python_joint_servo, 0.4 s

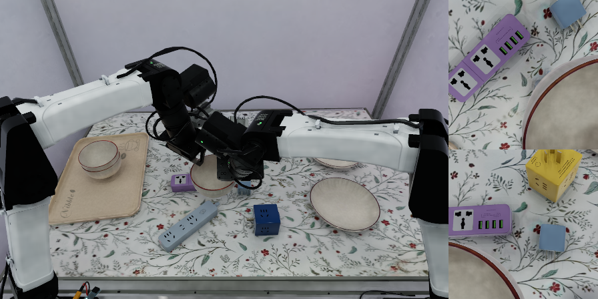R joints 65 117 105 -53 29 55, 282 2 158, 59 11 -80, 8 -99 -8, 7. L joints -45 111 109 -74 -1 -7, 298 105 184, 18 -16 -97, -62 -79 1, 39. Camera -199 12 654, 75 3 -66, 1 -100 -2
right.servo_j([1.132, 2.051, 1.824, -0.924, 0.505, 0.964])
right.gripper.move(0.007)
left.servo_j([-0.782, 1.944, 1.902, -1.295, -0.012, -0.120])
left.gripper.move(0.039)

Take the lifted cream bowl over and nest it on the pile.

right.gripper.move(0.000)
left.servo_j([-0.784, 1.956, 1.842, -1.207, -0.013, -0.128])
left.gripper.move(0.040)
